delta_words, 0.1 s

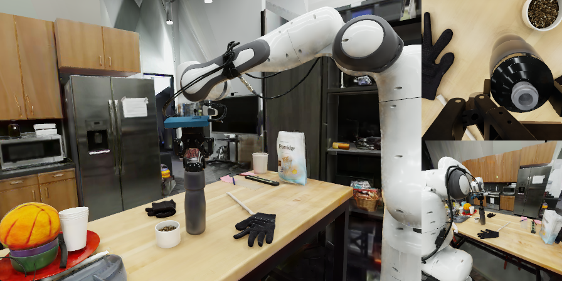R -62 199 813, 1 100 -1, -97 1 22, 65. Camera 432, -1 14 99, 100 4 0

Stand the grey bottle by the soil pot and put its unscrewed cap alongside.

R down 7 tipaway 1 close 41
